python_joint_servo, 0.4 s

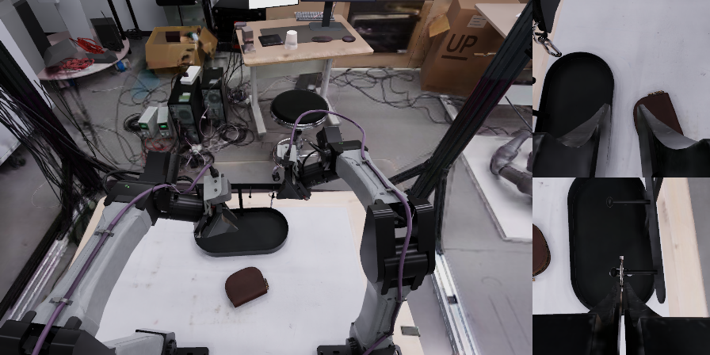R joints 7 107 90 -55 -60 -69, 373 -50 186, 4 88 -47, 100 -5 -1, 2. L joints -8 74 68 -57 60 61, 248 65 248, 12 -89 -44, -99 -12 -3, 24. Camera -92 -13 809, 65 0 -76, -1 -100 -1
right.servo_j([0.125, 1.867, 1.562, -0.962, -1.052, -1.208])
right.gripper.move(0.002)
left.servo_j([-0.133, 1.285, 1.192, -0.988, 1.045, 1.061])
left.gripper.move(0.024)

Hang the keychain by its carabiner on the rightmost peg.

right.servo_j([0.116, 1.906, 1.604, -0.980, -1.056, -1.226])
right.gripper.move(0.000)
left.gripper.move(0.023)
